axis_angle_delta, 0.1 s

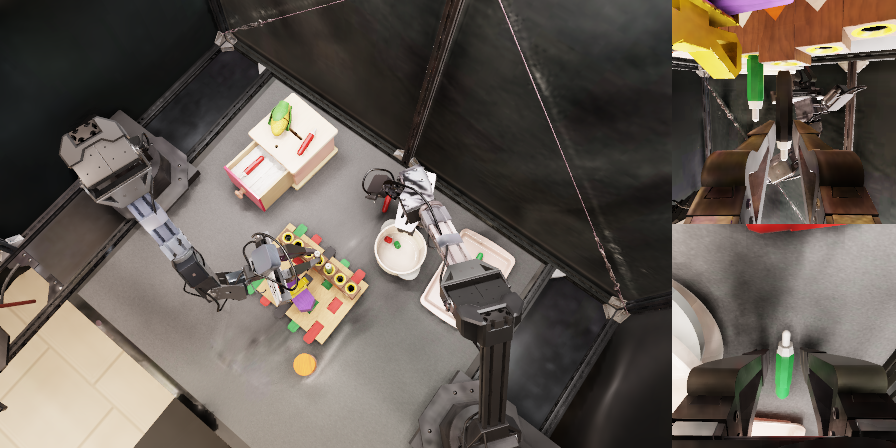R 326 -120 13, 6 -25 -97, 97 22 0, 23. L 81 9 122, 82 -50 -26, 52 85 -1, 13. Camera -63 -174 1107, 22 18 -96, 61 -79 -1

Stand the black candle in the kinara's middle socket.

right position: 0.1 0.1 0.3; rotation: 0.83 -0.53 0.17 0.4; gripper: 2.3
left position: 0.0 0.0 -0.7; rotation: 0.66 -0.73 -0.17 0.1; gripper: 0.0
